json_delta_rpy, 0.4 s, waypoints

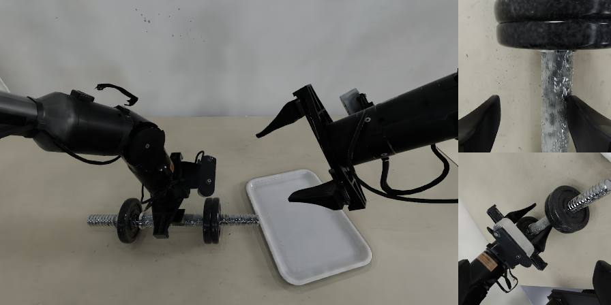R 249 -91 238, 27 70 -66, -56 -45 -70, 99. L 290 89 72, 17 -11 -98, -98 3 -18, 55. Camera 16 -12 471, 74 0 -67, -1 -100 -1

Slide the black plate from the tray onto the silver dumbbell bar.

{"right": {"position": {"x": -0.4, "y": 0.5, "z": -0.6}, "rotation": {"roll": 0.0, "pitch": 0.3, "yaw": -0.1}, "grip": 1.00}, "left": {"position": {"x": -19.9, "y": 20.1, "z": -14.0}, "rotation": {"roll": 3.4, "pitch": 3.3, "yaw": -0.7}, "grip": 0.70}}
